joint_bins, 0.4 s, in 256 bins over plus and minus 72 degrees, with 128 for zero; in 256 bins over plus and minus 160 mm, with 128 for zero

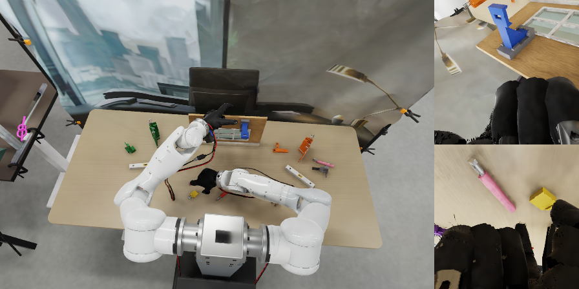R joints -46 -60 5 -97 -54 -7 11, 313 108 64, -26 23 -94, -63 -77 -2, 42, tips -31 -125 206, -24 -173 201, -21 -125 110, -6 -125 109, 8 -117 98. L joints 55 -62 -52 -103 7 33 -19, 536 -16 317, 5 -95 -29, 95 14 -29, 94, tips -72 79 200, -53 216 201, -19 123 108, -9 124 93, 8 116 92. Camera -135 20 1262, 50 2 -86, 7 -100 2

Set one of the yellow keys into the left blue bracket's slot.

126 123 128 134 129 129 127 120 128 128 128 128 128 128 128 128 128 128 128 128 128 128 128 128 128 128 128 128 128 128 255 128 128 128 128 128 128 128 128 128 128 128 128 128 128 128
